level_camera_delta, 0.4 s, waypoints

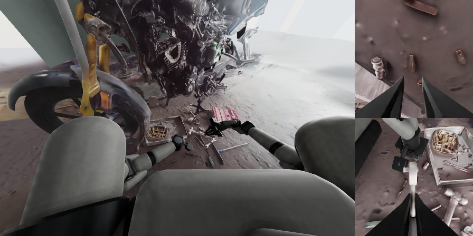R 195 558 396, -81 57 -11, -14 -1 99, 7. L -22 704 369, -19 98 6, -28 1 -96, 28. Base. Camera 750, 0 71 70, 100 0 0

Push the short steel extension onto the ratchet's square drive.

R500500500500500500493 L501507502500499500501 B500500500
